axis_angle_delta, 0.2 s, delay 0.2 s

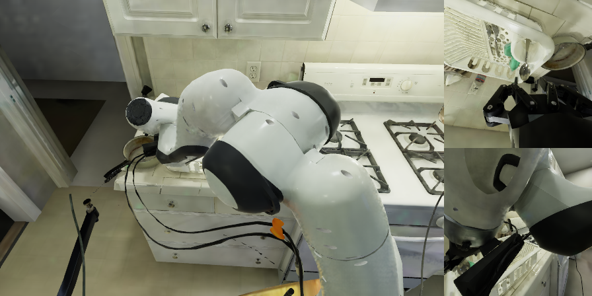R 677 329 197, 66 -14 -74, 4 99 -15, 62. Camera -88 273 837, 69 -14 -71, -19 -98 0

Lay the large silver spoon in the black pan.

position: 4.3 -1.0 -4.6; rotation: 0.71 -0.09 -0.69 1.5; gripper: 5.8
